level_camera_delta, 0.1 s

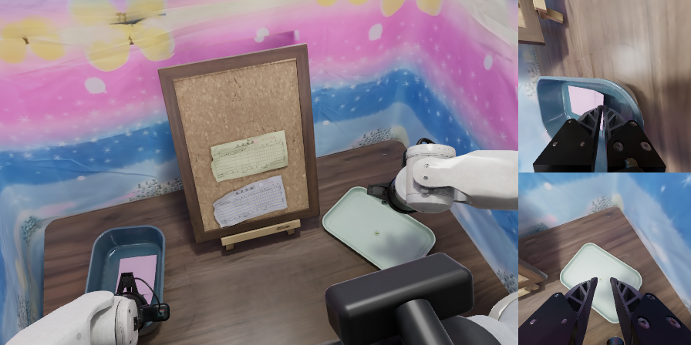R 297 776 556, 7 88 46, 99 0 -14, 24. L -252 874 362, -4 88 47, 8 47 -88, 0. Camera 926, 0 77 64, 100 0 0

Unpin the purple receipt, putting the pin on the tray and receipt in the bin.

R500500500500500500501 L498501499500500500499
